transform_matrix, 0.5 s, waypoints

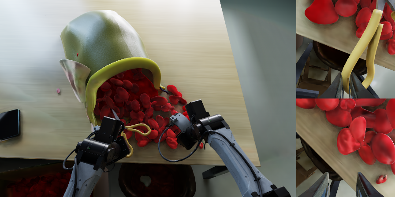R 293 -89 145, 9 26 -96, 72 -68 -12, 35. L 224 156 194, 23 -17 -96, 44 -86 26, 11. Camera 61 53 916, 48 1 -88, 3 -100 1
right matrix: 0.690 0.719 0.087 0.293 0.680 -0.685 0.262 -0.089 0.248 -0.121 -0.961 0.145; gripper: 0.035
left matrix: 0.871 0.436 0.228 0.224 0.476 -0.863 -0.170 0.156 0.122 0.257 -0.959 0.194; gripper: 0.011

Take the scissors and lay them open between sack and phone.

right matrix: 0.910 0.374 0.180 0.294 0.353 -0.925 0.141 -0.136 0.219 -0.065 -0.974 0.114
left matrix: 0.647 0.695 0.313 0.226 0.759 -0.624 -0.185 0.234 0.067 0.357 -0.932 0.193; gripper: 0.000
